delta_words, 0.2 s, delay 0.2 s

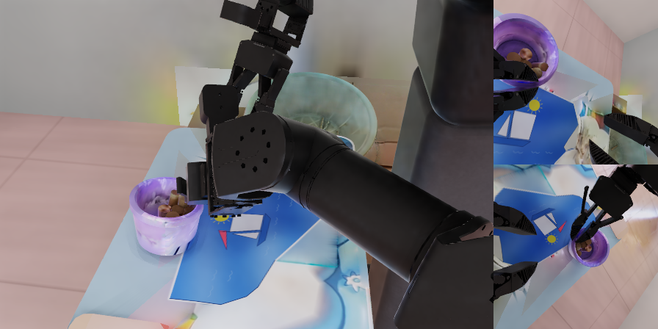R -14 441 729, -36 85 -39, -73 0 68, 44. L -75 508 619, -27 72 64, 96 16 22, 7. Camera 587, 0 58 81, 100 0 0

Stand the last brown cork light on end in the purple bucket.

R right 0 tipaway 0 open 1 L left 13 up 2 near 3 tipaway 1 tipright 6 close 7
